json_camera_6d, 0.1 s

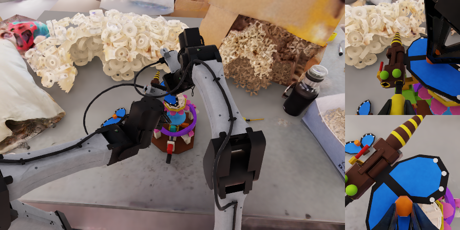R -5 -91 726, -39 18 91, 81 -40 42, 16. L -66 -41 690, 8 -54 84, 96 28 9, 12. Camera 761, 0 -61 -80
{"right": {"position": [-0.005, -0.091, 0.726], "rotation": [-0.441, -0.898, -0.015, 0.810, -0.405, 0.424], "gripper": 0.016}, "left": {"position": [-0.066, -0.041, 0.690], "rotation": [0.287, -0.793, -0.537, 0.955, 0.281, 0.095], "gripper": 0.012}}

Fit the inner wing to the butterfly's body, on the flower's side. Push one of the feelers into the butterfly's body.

{"right": {"position": [-0.005, -0.091, 0.726], "rotation": [-0.438, -0.899, -0.013, 0.812, -0.403, 0.422], "gripper": 0.001}, "left": {"position": [-0.065, -0.043, 0.690], "rotation": [0.283, -0.792, -0.541, 0.956, 0.280, 0.089], "gripper": 0.000}}
